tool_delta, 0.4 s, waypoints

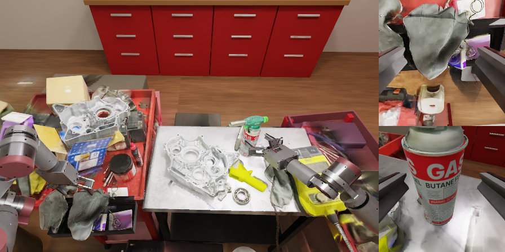R 268 740 577, -31 42 85, 94 -1 35, 81. L -410 759 348, 0 100 4, 100 0 -3, 82. Camera 857, -1 75 66, 100 1 0

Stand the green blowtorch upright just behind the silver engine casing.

R502480501453501521501 L500500500
